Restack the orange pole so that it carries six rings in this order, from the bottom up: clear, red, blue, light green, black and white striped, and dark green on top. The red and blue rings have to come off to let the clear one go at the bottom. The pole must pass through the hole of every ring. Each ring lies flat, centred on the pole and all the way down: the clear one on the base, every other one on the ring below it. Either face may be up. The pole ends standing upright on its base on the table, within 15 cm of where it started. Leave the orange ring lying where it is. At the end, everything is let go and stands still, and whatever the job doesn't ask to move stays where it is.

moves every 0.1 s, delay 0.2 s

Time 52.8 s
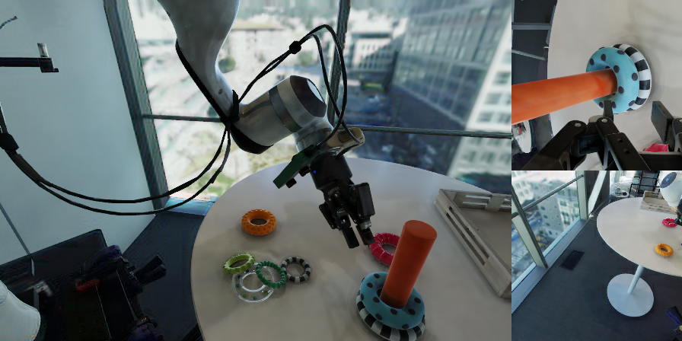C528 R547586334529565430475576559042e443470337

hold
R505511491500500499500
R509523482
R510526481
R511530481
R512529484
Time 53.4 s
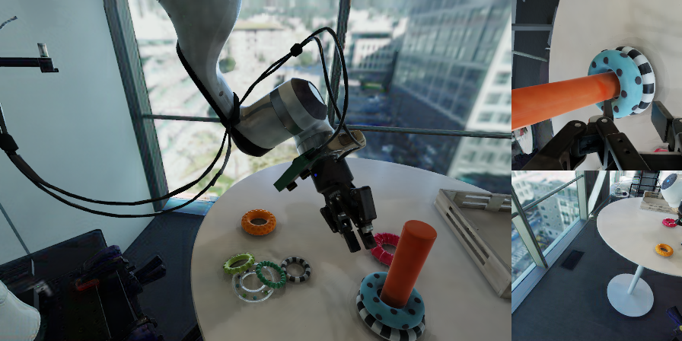C528 R548587332529564429475577559042e444471337

R512526486
R512523487
R511517492
R510511497
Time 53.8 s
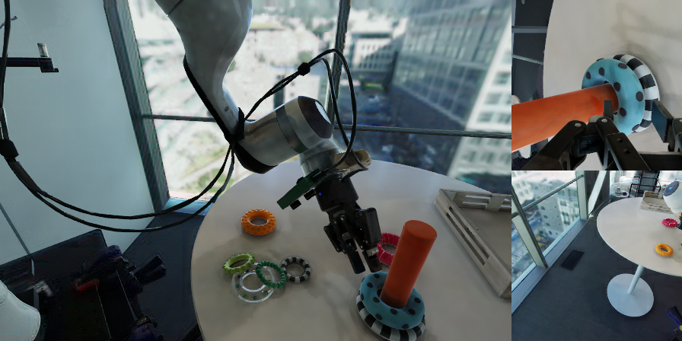C528 R549595325528564428475577559042e448473336

R509507500
R509505502
R509505502
R508505502
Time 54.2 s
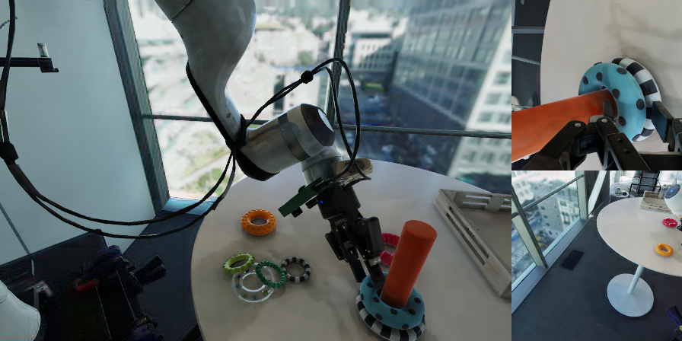C528 R549596324528564428475577559042e449475336

R507505501
R506503501
R504502502499499500460
R502501503499499500460
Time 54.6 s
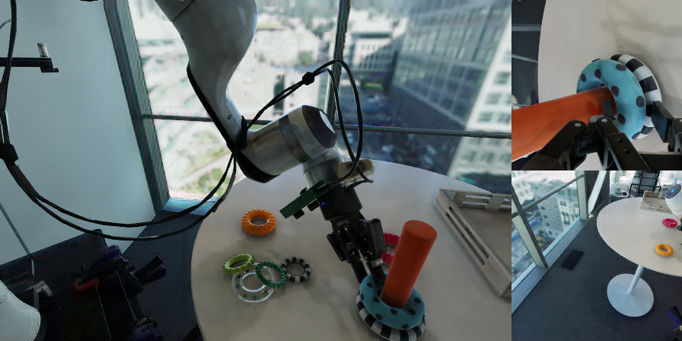C528 R551597324529565430475576560042e449475336

R501500502499500500463
R500500500500500501470
R499499499500500501471
R499499499500500501471
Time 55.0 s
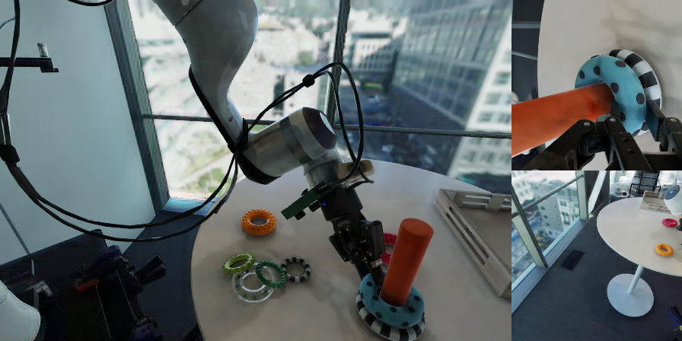C528 R552598325530564430475577559030e449476337

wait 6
R496490497499501502490
R493481496498501504490
R493465496498501504490
R493451498499501503490
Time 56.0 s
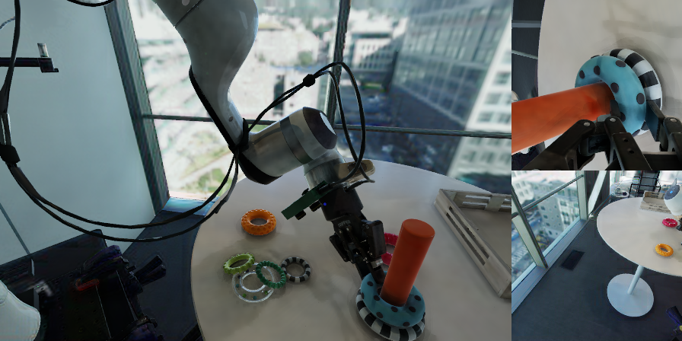C528 R552597324530564429474577558030e449475337

R493440500
R491434500
R488433500
R485434500
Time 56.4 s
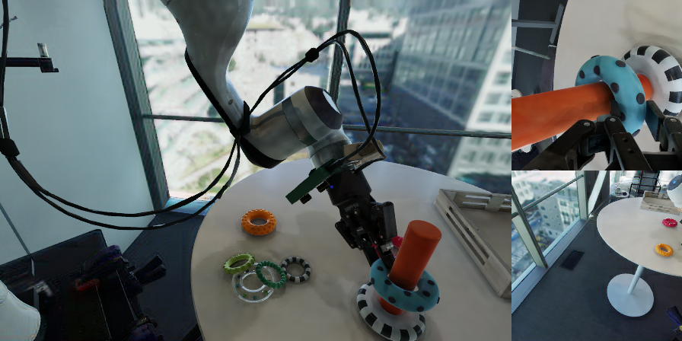C528 R554585324530563428472578557030e446471335

R483436501501502501490
R482438501
R483439504
R484440506
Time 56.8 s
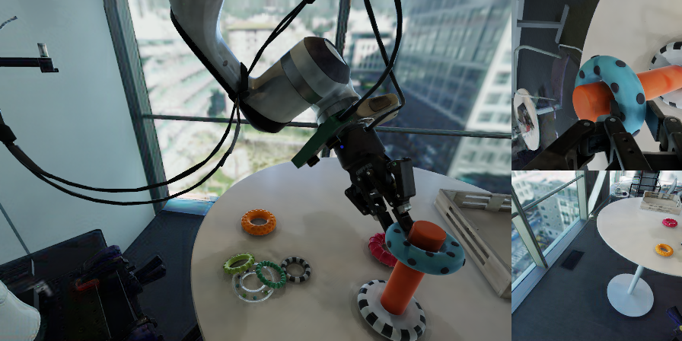C528 R555562323530563428474578557030e438462331

R488455521502501501490
R492470534503501501490
R496482544503501501490
R496500548503502501490
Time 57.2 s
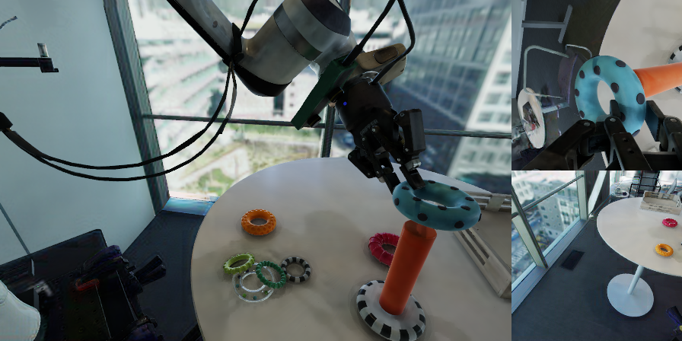C528 R553548326530563429474577558030e433458328

R496512548502502501490
R497521545502502501490
R494532538501503501490
R491538531501504500490
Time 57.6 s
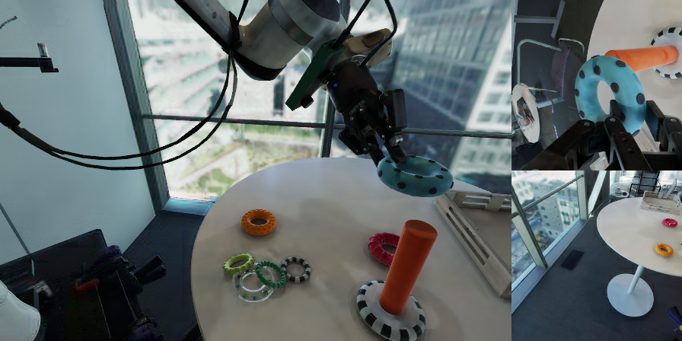C528 R553547341531566432472575560030e434459332

R488542527501504500490
R490531519501504500490
R489531519502503500490
R489532521503503499490
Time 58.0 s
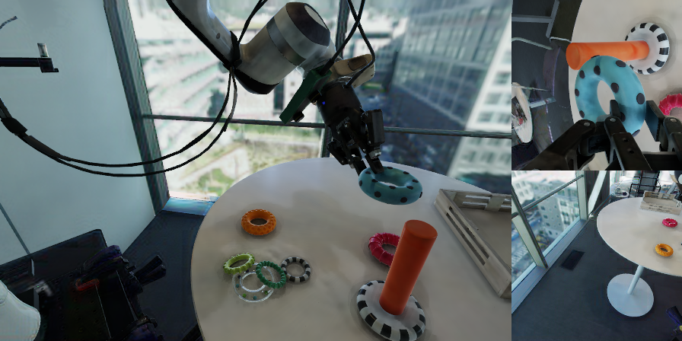C528 R550557348530567432471575560030e436463336

R487537524503503499490
R490531521503502499490
R490534522503502499490
R490537523504502499490
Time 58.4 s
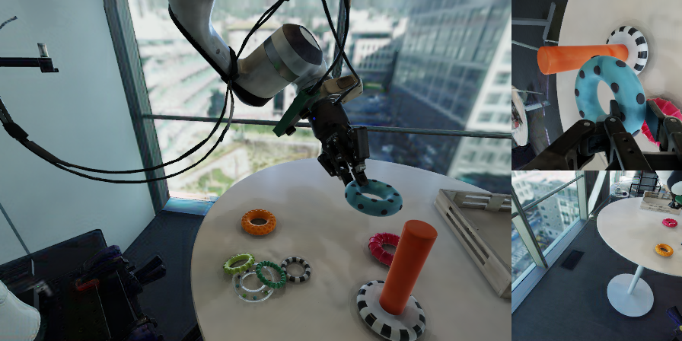C528 R547566352529567432471574561030e438466339

R488541525504502499490
R491532521504502499490
R490534522504502499490
R490536523504502499490
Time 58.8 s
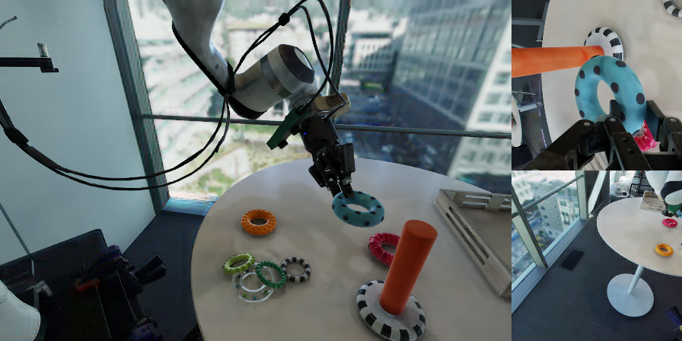C528 R544577358529568433471573561030e440471343

R489539524504503499490
R491531520503503499490
R494530517503502499490
R496527515503502499490
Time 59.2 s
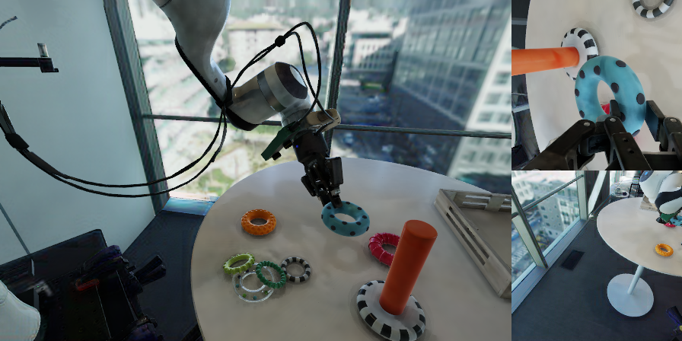C528 R541586362528569433471572563030e442474345

R497525513503502499490
R497521511503503499490
R497519510503503499490
R498517509503502499490
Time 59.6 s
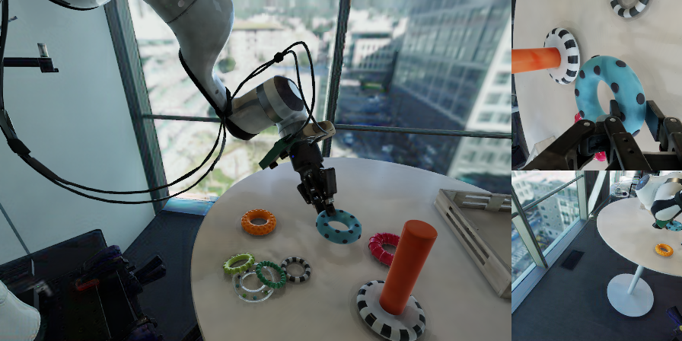C528 R540593364528569434470572563030e443478348

R498515508502502499490
R498514508502502499490
R498514507502502498490
R498514508502502498490
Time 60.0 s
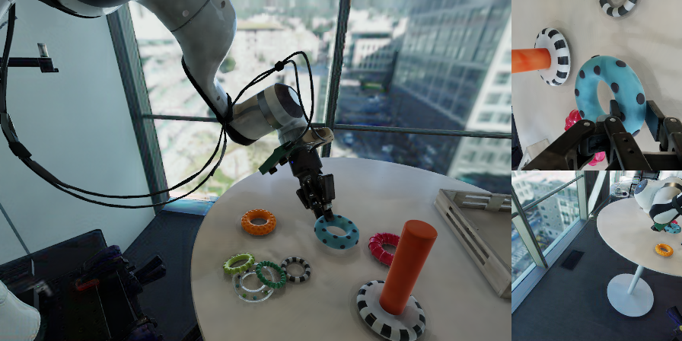C528 R540597365527570434470572563030e444480349

R498514507502502498490
R499510507502502498490
R499507507502502498490
R500505507502502498490
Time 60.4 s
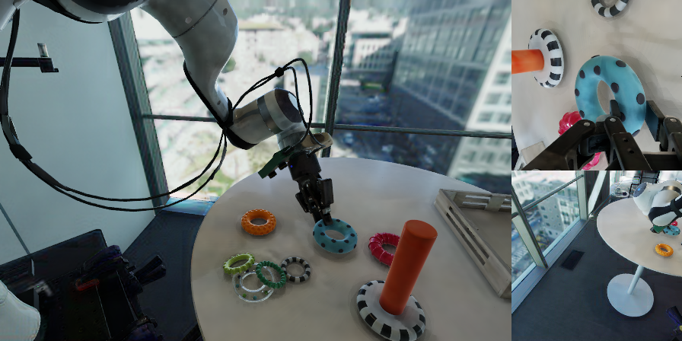C528 R540600365527570434470572563030e445482350

R499504506502502498490
R499503506502502499490
R498503505
R498503504502501500514
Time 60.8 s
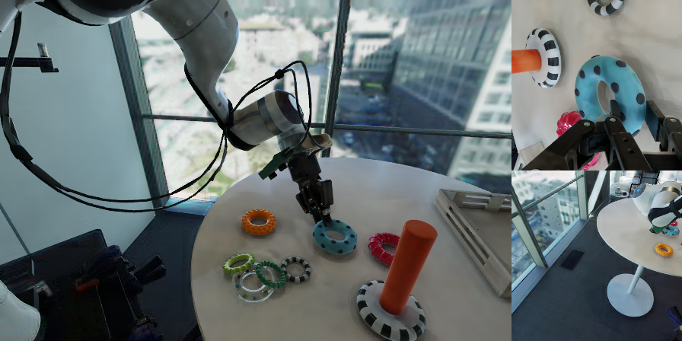C528 R540600365528570434472571564030e445482350

R499502502501500500509
R499501501501500500509
hold
hold
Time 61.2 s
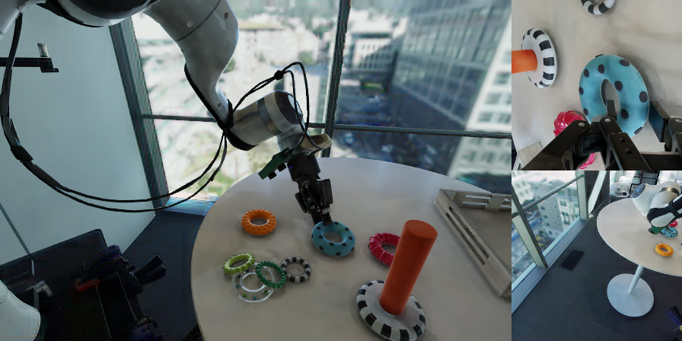C528 R540601367527571435472571565038e445483350

hold
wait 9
R491486509
R484472520
R472468512
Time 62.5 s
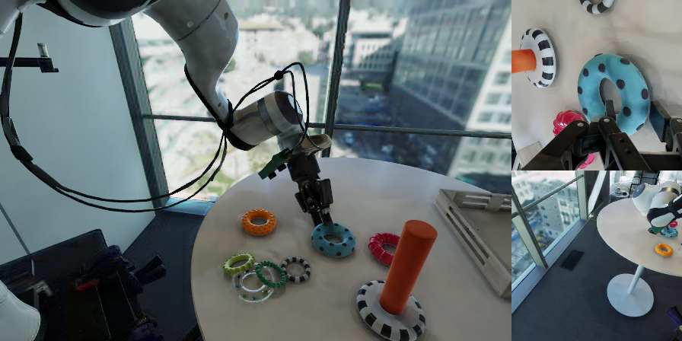C528 R540601367527571435472571565039e445482350

R461468498499500501500
R453472482
R461480477499501501500
R461483472
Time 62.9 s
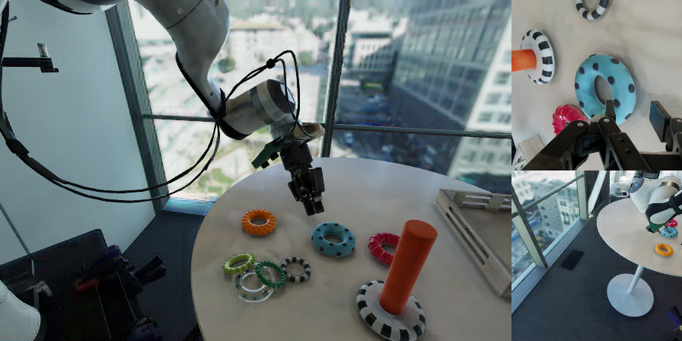C528 R533595372528573437471569567039e441477349

R461485471
R457487469501499500500
R465488475
R464486474502498499500
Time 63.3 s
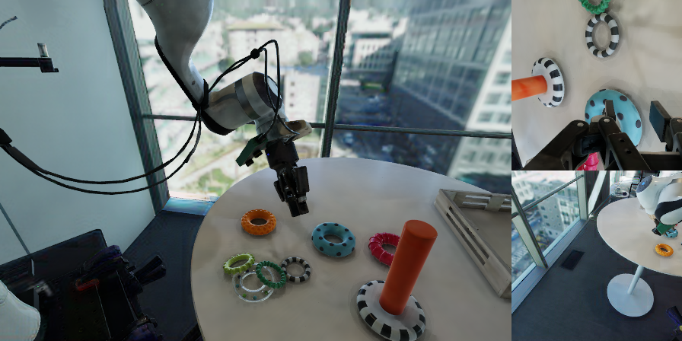C528 R523593366525573436471569567039e436469345

R463485473
R460485470502498498500
R468486475501498498500
R468485474501497498526
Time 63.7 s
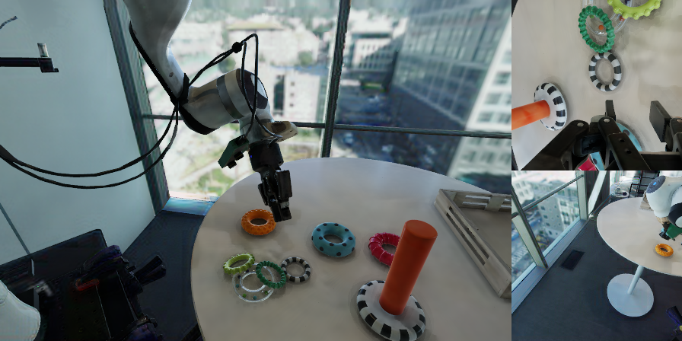C528 R512591359524575438470566569039e431461340

R467485474501497498526
R466486473501497498522
R470486476501497498513
R476490478501497497500
